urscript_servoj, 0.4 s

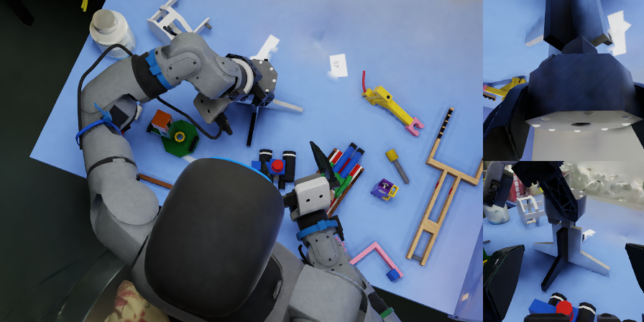R joints 8 -47 46 -40 22 -5 -16, 203 -30 142, 77 63 -10, 63 -78 -1, 81. L joints -65 50 -42 -4 67 -72 -47, 311 64 121, 41 -28 -87, 57 82 1, 64. Camera -14 -32 1008, 20 8 -98, 36 -93 0
servoj([0.1359, -0.8249, 0.8030, -0.7020, 0.3864, -0.0834, -0.2730]) # right
rq_move(4) # right
servoj([-1.1327, 0.8762, -0.7283, -0.0769, 1.1698, -1.2651, -0.8266]) # left
rq_move(55) # left

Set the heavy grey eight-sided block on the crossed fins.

servoj([0.3135, -0.9130, 0.7254, -0.6626, 0.3544, -0.3082, -0.3080]) # right
rq_move(0) # right
servoj([-1.1253, 0.8601, -0.7258, -0.0671, 1.2199, -1.2651, -0.7831]) # left
rq_move(181) # left
